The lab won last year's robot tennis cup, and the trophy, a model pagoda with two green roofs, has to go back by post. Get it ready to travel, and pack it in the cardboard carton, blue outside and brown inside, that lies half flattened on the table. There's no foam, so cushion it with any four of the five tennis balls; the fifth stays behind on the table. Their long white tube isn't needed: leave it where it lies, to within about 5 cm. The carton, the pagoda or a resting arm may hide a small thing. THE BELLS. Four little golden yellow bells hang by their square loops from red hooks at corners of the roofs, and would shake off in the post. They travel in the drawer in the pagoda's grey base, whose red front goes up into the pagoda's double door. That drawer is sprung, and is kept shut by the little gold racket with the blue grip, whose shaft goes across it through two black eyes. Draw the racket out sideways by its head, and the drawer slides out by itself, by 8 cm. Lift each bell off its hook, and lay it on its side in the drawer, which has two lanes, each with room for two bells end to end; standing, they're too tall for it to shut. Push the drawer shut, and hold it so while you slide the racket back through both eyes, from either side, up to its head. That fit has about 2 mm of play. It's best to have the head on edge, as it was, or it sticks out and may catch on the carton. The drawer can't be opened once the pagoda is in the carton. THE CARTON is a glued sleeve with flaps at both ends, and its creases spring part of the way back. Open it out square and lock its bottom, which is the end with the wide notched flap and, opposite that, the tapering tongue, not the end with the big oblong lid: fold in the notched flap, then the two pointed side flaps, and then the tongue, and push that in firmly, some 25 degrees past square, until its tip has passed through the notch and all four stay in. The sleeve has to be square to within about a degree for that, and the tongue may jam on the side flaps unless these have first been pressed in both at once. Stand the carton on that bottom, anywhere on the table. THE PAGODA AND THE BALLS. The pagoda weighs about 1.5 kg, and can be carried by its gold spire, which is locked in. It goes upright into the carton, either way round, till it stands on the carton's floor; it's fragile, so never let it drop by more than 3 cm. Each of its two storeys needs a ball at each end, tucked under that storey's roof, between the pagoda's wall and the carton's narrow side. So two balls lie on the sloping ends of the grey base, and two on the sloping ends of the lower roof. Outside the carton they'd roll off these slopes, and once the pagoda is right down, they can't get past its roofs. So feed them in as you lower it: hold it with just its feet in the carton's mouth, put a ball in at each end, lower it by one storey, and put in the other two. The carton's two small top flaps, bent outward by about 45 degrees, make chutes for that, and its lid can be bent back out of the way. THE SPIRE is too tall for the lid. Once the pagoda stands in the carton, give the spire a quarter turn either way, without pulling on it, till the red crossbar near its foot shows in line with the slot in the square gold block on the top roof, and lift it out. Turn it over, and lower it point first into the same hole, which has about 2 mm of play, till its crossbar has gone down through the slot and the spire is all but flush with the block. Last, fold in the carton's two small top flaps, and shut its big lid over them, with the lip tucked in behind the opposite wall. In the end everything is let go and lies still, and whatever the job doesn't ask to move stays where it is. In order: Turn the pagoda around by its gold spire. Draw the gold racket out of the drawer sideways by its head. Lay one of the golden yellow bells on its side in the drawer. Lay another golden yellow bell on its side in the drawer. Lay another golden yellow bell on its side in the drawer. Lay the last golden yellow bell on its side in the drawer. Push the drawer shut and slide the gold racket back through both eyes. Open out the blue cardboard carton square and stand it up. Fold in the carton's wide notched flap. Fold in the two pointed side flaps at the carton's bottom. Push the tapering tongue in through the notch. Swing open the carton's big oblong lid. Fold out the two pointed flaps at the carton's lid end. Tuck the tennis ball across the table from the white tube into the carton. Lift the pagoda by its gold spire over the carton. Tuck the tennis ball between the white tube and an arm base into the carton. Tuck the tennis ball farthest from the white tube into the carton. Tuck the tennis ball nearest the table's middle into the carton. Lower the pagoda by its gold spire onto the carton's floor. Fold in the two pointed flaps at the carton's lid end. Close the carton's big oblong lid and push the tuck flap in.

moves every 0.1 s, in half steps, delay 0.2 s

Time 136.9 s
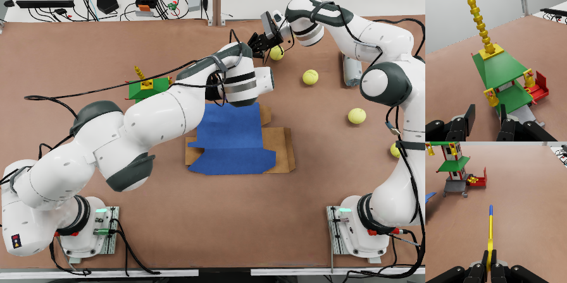C570 R530737439418556486484501599007e625652346 L467715374412546513527527592040e442642298

L492486510530506508500
L492484514528506506500
L490484516528506506500
L490484516526508506500
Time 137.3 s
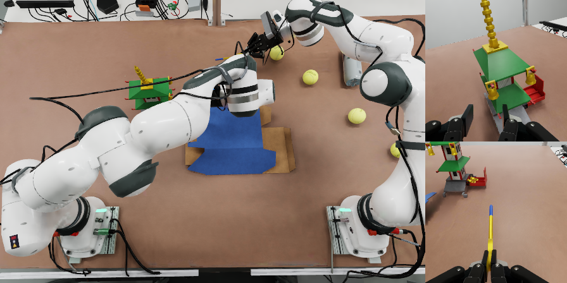C570 R530737439418556486484501599007e625652346 L468719373411541518526516595043e444644295

L490486514526508506500
L492486512526508506500
L492482514524506506500
L492476516518506504500
